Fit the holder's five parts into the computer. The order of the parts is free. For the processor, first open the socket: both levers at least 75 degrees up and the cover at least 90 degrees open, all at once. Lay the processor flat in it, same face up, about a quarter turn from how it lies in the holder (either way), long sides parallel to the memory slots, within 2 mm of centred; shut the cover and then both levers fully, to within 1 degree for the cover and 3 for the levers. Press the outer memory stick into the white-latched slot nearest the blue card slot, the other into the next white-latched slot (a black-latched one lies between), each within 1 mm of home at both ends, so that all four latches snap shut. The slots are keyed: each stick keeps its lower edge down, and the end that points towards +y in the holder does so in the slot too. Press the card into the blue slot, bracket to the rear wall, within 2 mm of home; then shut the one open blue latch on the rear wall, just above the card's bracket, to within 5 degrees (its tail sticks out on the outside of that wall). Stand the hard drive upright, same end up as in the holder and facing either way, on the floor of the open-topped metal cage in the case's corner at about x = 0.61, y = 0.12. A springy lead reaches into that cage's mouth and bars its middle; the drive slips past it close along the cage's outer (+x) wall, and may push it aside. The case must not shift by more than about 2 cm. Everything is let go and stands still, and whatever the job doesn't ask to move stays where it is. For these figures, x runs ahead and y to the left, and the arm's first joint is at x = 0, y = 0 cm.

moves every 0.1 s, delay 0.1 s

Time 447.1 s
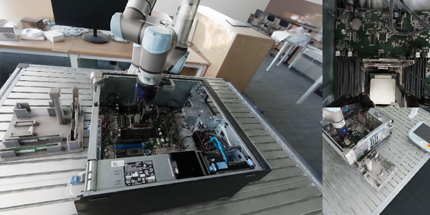C540 R506615363500600499523499403042

R500504500
R500504500
R500504500
R500503500
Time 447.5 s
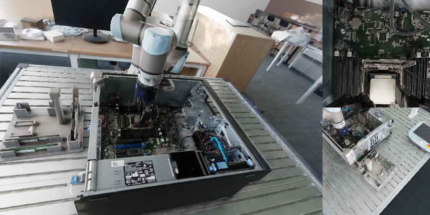C540 R506616363500600499523499403042

R500503500
R500503500
R500503500
R500503500
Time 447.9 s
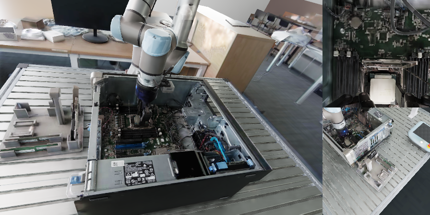C540 R506617363500600499523499403042

R500503500
R500503500
R500502500
hold
